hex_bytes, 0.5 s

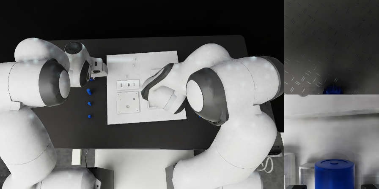R 102 1029 355, -21 98 -2, 98 21 7, 48. L -282 1033 482, 0 100 0, 100 0 7, 14. Camera 1057, -1 94 35, 100 1 0

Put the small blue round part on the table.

7FC7FC7F88008008005FD7FA800806800800800FFF
